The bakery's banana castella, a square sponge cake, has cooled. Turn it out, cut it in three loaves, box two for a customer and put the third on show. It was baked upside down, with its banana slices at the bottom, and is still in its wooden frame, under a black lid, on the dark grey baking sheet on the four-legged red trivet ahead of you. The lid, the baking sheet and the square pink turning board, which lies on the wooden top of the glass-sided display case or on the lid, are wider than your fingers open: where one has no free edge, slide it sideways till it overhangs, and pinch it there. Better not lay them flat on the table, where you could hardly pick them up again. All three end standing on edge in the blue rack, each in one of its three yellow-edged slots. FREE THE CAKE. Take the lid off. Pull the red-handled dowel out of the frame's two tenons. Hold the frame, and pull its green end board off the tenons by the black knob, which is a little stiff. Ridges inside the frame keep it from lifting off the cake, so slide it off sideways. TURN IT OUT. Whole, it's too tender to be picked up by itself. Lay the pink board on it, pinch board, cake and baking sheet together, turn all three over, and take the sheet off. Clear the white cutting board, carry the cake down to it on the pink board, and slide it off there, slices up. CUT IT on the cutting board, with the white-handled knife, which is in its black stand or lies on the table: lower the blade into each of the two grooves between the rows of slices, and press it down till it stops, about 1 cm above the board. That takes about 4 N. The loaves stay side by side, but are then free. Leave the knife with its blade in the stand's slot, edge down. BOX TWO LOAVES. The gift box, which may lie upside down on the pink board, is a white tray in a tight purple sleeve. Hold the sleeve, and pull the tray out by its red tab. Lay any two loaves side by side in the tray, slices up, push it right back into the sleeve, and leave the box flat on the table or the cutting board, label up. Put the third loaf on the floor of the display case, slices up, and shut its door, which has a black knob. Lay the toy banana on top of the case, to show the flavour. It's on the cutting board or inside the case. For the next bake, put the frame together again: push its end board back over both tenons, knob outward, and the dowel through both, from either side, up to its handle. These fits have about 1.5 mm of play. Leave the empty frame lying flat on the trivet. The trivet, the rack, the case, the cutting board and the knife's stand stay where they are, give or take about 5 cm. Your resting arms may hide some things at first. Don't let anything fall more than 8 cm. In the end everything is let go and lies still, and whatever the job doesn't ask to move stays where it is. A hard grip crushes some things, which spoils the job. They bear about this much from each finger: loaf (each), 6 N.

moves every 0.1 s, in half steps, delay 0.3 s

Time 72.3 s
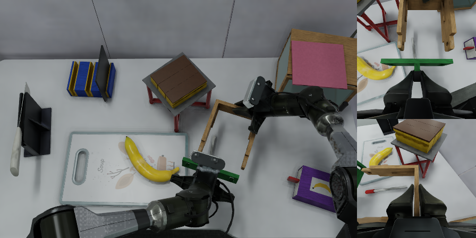C565 R537720359430565528536499593010 L517722309516586549594501466016

R474508489495502507491 L506498501
R478504491495502507491 L504498500
R482498492495504507491
R483494495495504507491
R483492495494504508491
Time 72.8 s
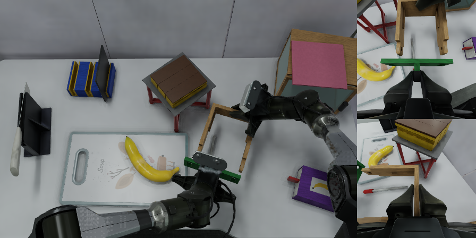C565 R535723358429565527534498594010 L518722310517585550594502465016

R483492495494504508491
R483492495494504508491
R485492494495504507491
R490494493
R495496496
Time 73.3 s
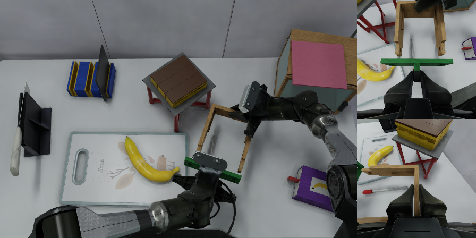C565 R535723358429565527535498594010 L519722309517585550594502465016

R498494499
R500494500
R500496500
R500496500
hold
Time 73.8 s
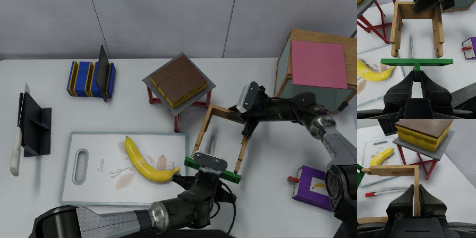C565 R533723357428564527536501593010 L519722309517585550594502465016

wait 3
L504500506
L509500510
L509500515498502499490
L506500518
L503500519
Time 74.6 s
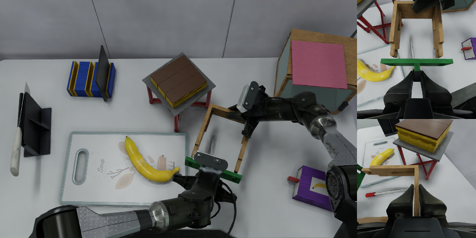C565 R533722357428564527536501593010 L519722310518585550594501465016

L503502519
L497502516
L492504514
L490502513
L486504513
